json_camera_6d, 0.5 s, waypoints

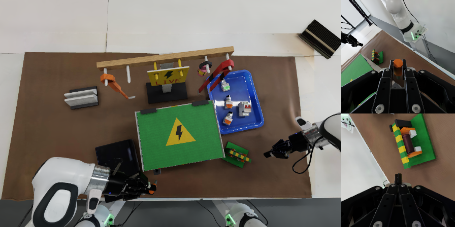R 442 190 712, -59 54 60, 51 -32 80, 0. L -70 279 570, 84 36 41, -51 79 34, 18. Camera 866, 2 -15 -99
{"right": {"position": [0.442, 0.190, 0.712], "rotation": [-0.625, -0.776, 0.084, 0.509, -0.324, 0.798], "gripper": 0.000}, "left": {"position": [-0.070, 0.279, 0.570], "rotation": [0.202, 0.495, -0.845, -0.506, 0.791, 0.343], "gripper": 0.018}}

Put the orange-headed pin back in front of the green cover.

{"right": {"position": [0.442, 0.190, 0.712], "rotation": [-0.626, -0.775, 0.085, 0.510, -0.324, 0.797], "gripper": 0.000}, "left": {"position": [-0.064, 0.280, 0.574], "rotation": [0.185, 0.470, -0.863, -0.533, 0.786, 0.313], "gripper": 0.000}}
